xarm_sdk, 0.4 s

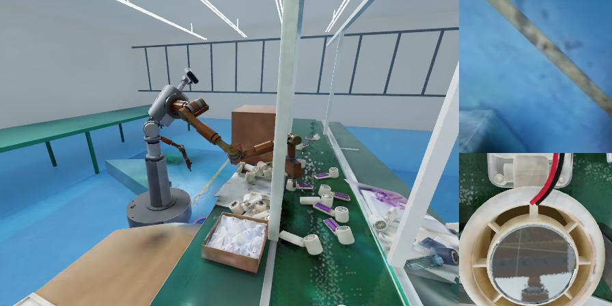R 724 -816 37, 8 -10 -99, -30 -95 7, 56. L 382 466 -339, 22 0 -98, 3 -100 0, 84. Base. Head -52 62. Camera -56 -1624 614, 39 86 -34, 91 -41 0
right.set_servo_cartesian([724.0, -816.5, 36.7, 175.7, -6.0, -17.2])
right.set_gripper_position(568)
left.set_servo_cartesian([382.1, 466.2, -339.4, 179.7, -12.7, 1.5])
left.set_gripper_position(850)
base.move(0.0, 0.0, 0.0)
head.move(-52.0, 62.1)

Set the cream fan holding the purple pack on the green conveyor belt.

right.set_servo_cartesian([724.4, -815.9, 33.4, 175.7, -6.0, -17.2])
right.set_gripper_position(160)
left.set_servo_cartesian([382.2, 466.1, -339.4, 179.7, -12.8, 1.5])
